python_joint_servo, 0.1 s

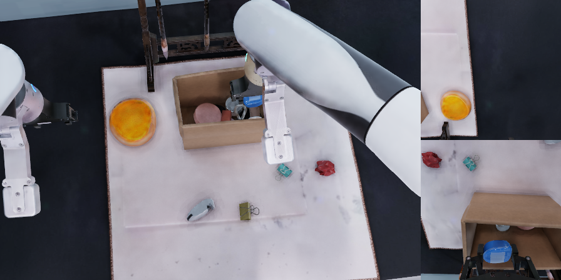R joints 103 4 -125 -47 -3 -52 51, 560 -45 163, 14 1 -99, -11 99 0, 41. L joints -107 50 113 -82 24 -50 -56, 513 297 198, 22 0 -97, -5 100 -1, 44. Camera 170 48 999, 35 -1 -94, -4 -100 0
right.servo_j([1.790, 0.064, -2.177, -0.826, -0.060, -0.908, 0.898])
right.gripper.move(0.041)
left.servo_j([-1.872, 0.865, 1.977, -1.436, 0.420, -0.870, -0.979])
left.gripper.move(0.044)

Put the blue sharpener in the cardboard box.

right.servo_j([1.712, 0.019, -2.192, -0.765, -0.073, -0.876, 0.884])
right.gripper.move(0.000)
